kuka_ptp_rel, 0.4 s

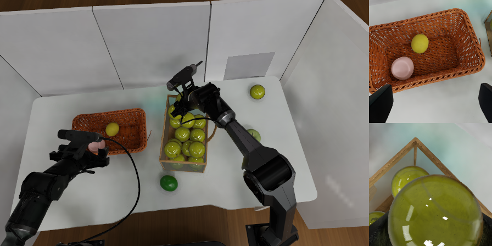R joints 26 117 -104 1 54 -10, 468 -67 209, 40 22 -89, 59 -81 7, 62. L joints -15 61 -47 3 38 -3, 295 242 264, 62 -12 -77, -20 -98 -1, 87. Camera 28 -35 956, 43 -2 -90, -8 -100 -1

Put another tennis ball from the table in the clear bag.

R: PTP_REL {A1 -0.32, A2 0.66, A3 1.80, A4 0.93, A5 -1.04, A6 -2.25}
R: GRIP(50.0)
L: PTP_REL {A1 0.46, A2 -0.18, A3 0.31, A4 -0.81, A5 -0.25, A6 0.95}
L: GRIP(88.4)
